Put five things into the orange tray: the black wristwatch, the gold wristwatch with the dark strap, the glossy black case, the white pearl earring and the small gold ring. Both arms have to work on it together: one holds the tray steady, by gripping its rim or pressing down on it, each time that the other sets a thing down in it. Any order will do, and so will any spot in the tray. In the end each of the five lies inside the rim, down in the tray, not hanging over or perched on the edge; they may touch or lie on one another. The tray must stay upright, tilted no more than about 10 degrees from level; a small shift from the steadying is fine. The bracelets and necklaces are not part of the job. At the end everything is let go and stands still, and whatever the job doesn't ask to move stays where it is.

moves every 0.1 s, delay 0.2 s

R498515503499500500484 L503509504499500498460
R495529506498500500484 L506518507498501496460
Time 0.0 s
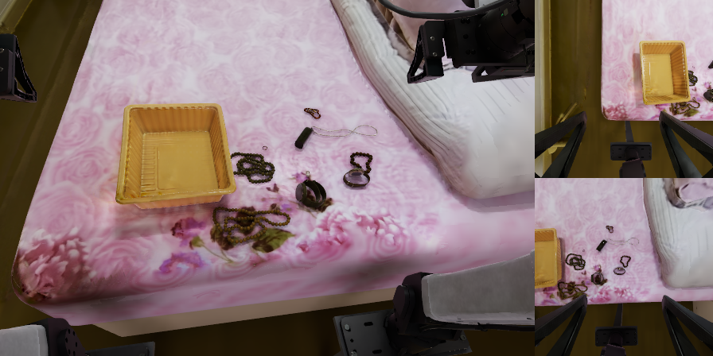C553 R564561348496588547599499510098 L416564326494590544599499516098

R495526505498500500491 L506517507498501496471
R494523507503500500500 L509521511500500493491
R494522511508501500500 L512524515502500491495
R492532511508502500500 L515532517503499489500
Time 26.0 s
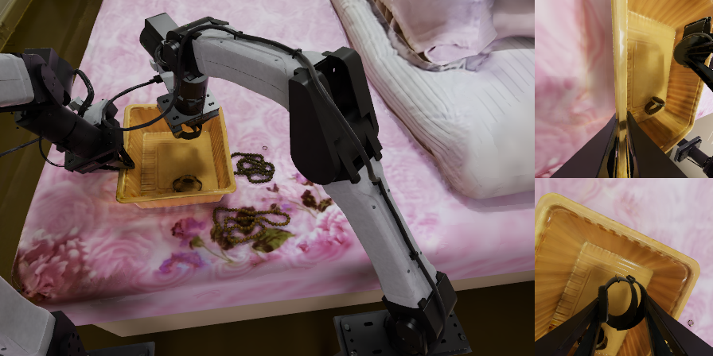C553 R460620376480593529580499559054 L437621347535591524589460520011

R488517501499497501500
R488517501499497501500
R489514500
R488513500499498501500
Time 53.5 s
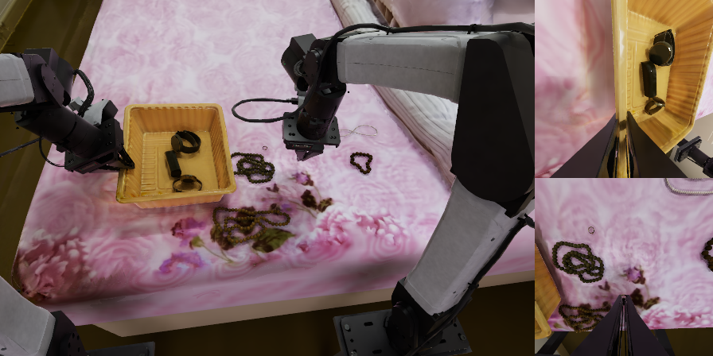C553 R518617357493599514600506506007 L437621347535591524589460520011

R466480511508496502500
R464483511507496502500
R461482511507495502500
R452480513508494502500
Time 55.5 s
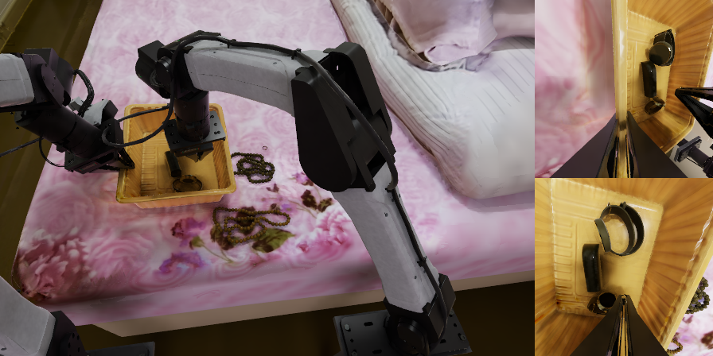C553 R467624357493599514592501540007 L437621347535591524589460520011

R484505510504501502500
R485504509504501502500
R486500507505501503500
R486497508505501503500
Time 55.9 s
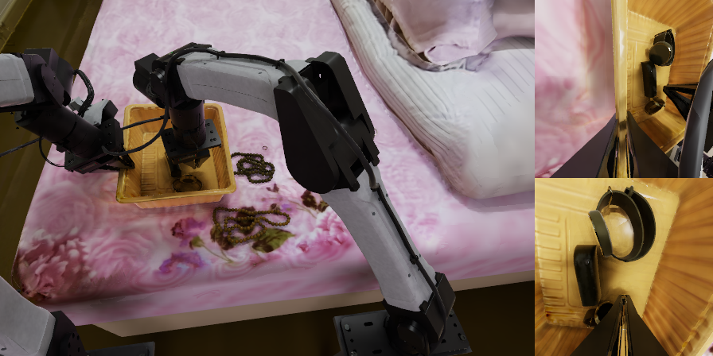C553 R466630357496599511591499540007 L437621347535591524589460520011

R485497508505501504500
R485499508505501503500
R486500508505501503500
R485498509505501504500
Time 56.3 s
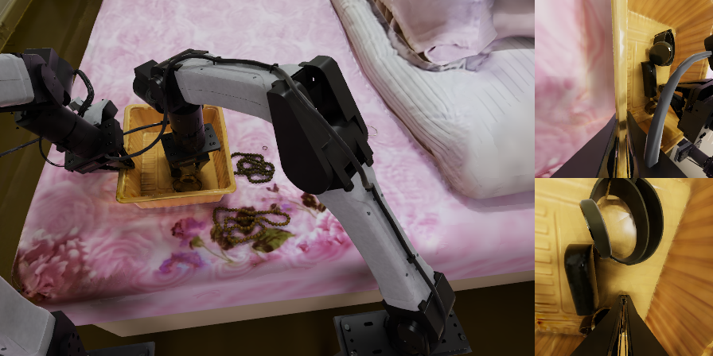C553 R466633357498599510591498541007 L437621347535591524589460520011

R485496509506501504514
R485496509506501504512
R485496508505501504507
R484496507505501505500
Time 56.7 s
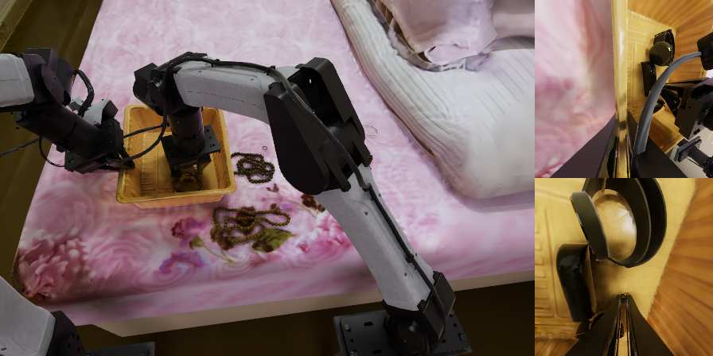C553 R466634357499599510591497541015 L437621347535591524590460520011

R484496507505501505500
R486496506504501505500
R488497505503501504500
R492497504502501503500
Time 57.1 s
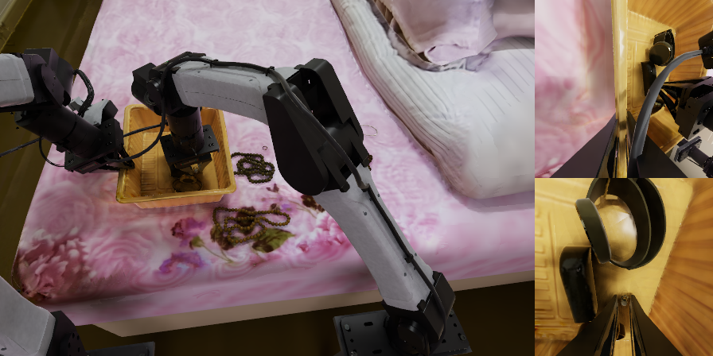C553 R465634358498599512591497540019 L437621347535591524590460520011

R497498503
R500498502
R502499500
R502499500
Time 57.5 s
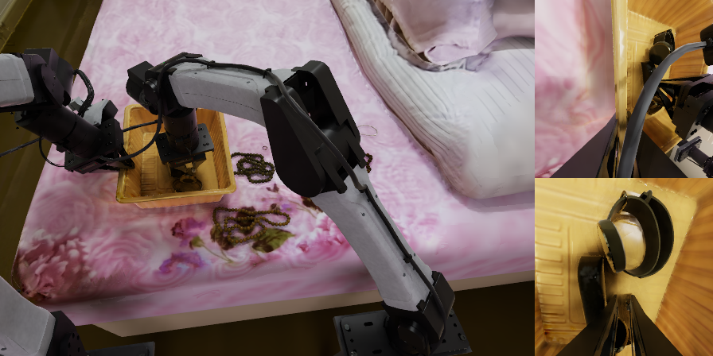C553 R462633359495599514592499540019 L437621347535591524590460520011

R502499500
R502499499
R502499500
R502499500
R502499500
R502499500
R502499499
R501484499502500502500
R501468499504500504500
R504446501507499507500
R507424504510498511500
R518414511511497512500
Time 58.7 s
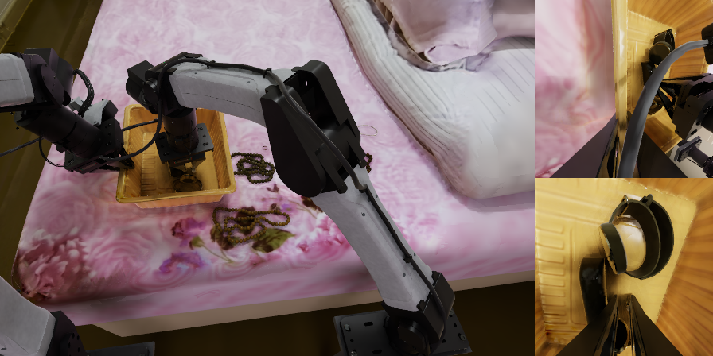C553 R462632359494599515592499540019 L437621347535591524590460520011

R528416516512497511500
R540444521507499505510
R545472521503500500510
R545491518500500497505
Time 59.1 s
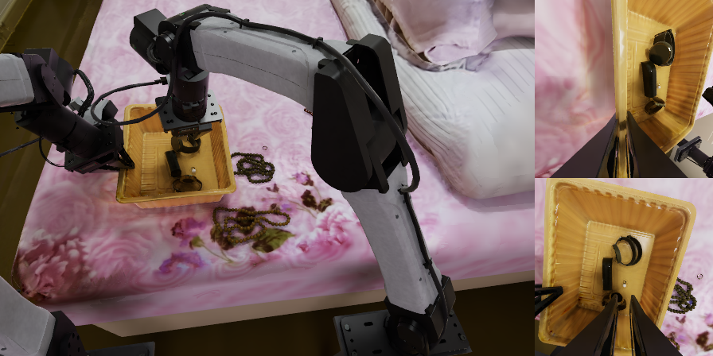C553 R466609362483596524591506540021 L437621347535591524590460520011

R531497508499498497500
R529494507499498499500
R530491511500498500500
R537494513499499499500
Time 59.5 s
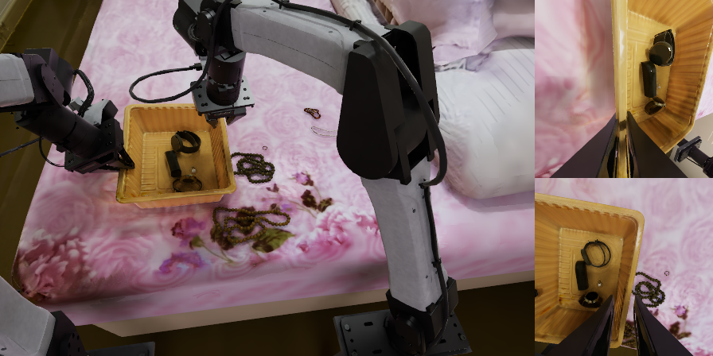C553 R480609369488597523593503536028 L437621347535591524590460520011

R530492511
R531495511500499499500
R530499510499499499500
R534504511497499499500
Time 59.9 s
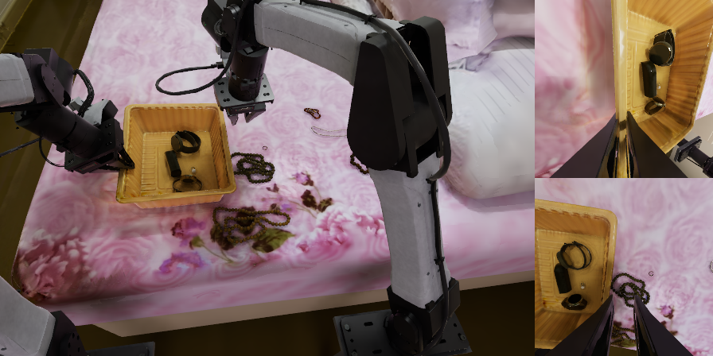C553 R490611374490597520594502534028 L437621347535591524590460520011

R526501509
R524511507497498498500
R517520503495497497500
R514527501493496496500
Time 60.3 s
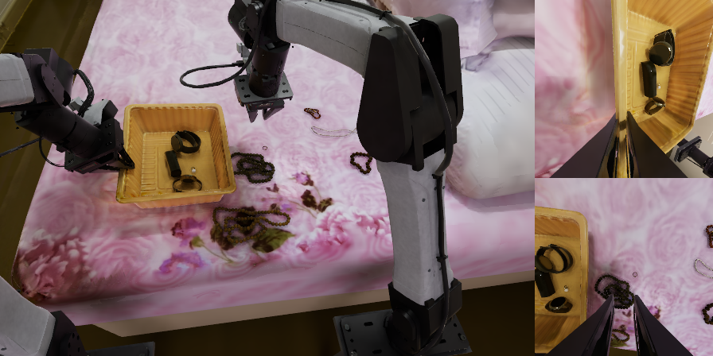C553 R499612379492598518595502531028 L437621347535591524590460520011

R513529501493497496500
R512525501494497497500
R509518501495498498500
R504514499496497499500
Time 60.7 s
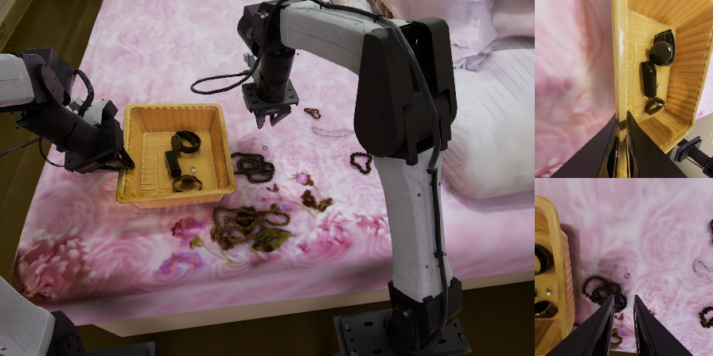C553 R503619380495599513595501532028 L437621347535591524590460520011

R501514498496497499500
R500513499497497499500
R500511499498497499500
R500509500498497499500
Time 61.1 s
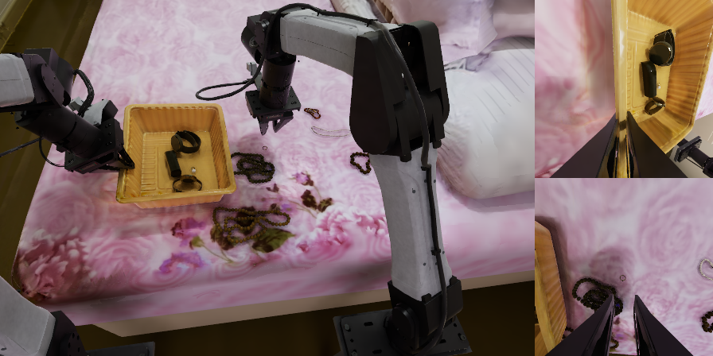C553 R505623380497600509595500532028 L437621347535591524590460520011

R500509500498497499500
R500508500
R500506500
R500502500
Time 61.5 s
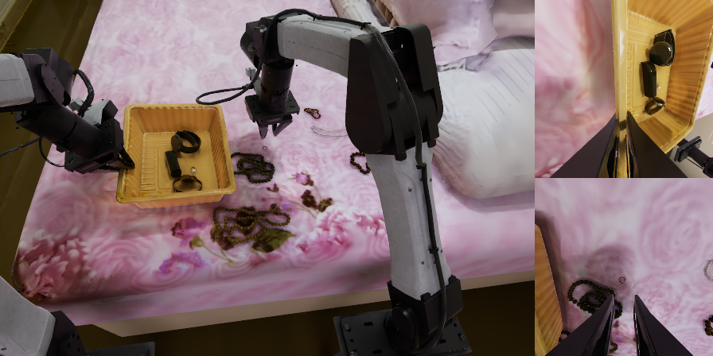C553 R505626380498600507594500533028 L437621347535591524590460520011

hold
hold
R499510500498499499500
R498517499497499499500
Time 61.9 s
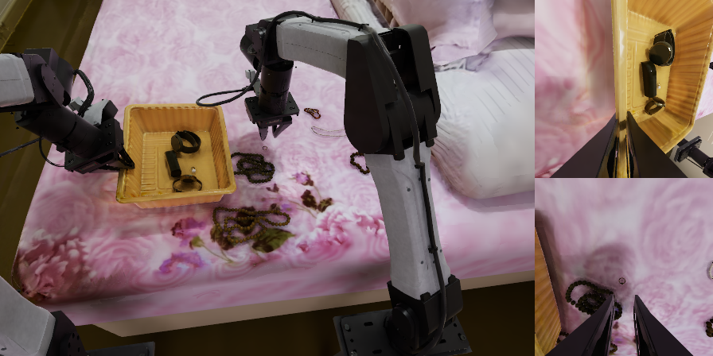C553 R505627379498600506594500534028 L437621347535591524590460520011

R497521499496500498500
R498519498496500498500
R498514500497501499500
R498510499
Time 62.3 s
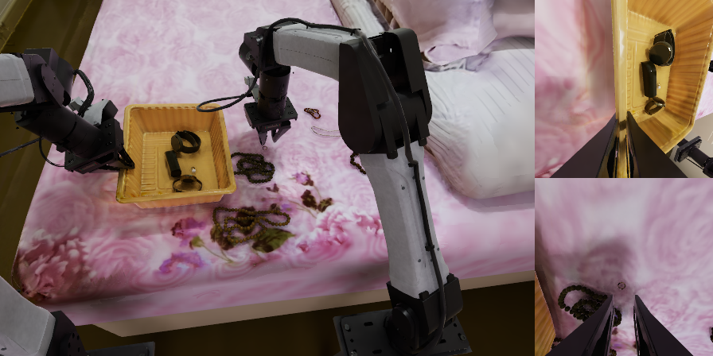C553 R505632379500600503594499534028 L437621347535591524590460520011

R498508499498501500500
R499507499
R499509499498501499500
R499510499
